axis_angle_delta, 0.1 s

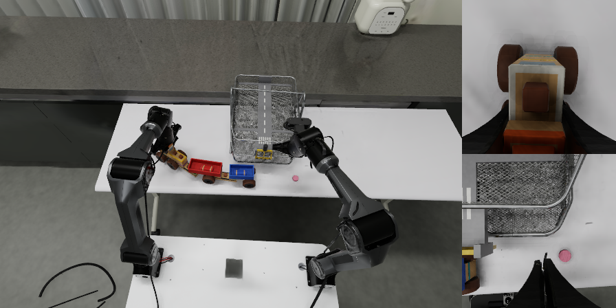R 351 -188 192, 41 0 -91, -1 -100 0, 0. L 413 287 86, 5 12 -99, 86 -51 -2, 31. Camera -130 -2 938, 52 3 -85, 5 -100 -1

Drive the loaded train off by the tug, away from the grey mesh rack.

left gripper: 1.7
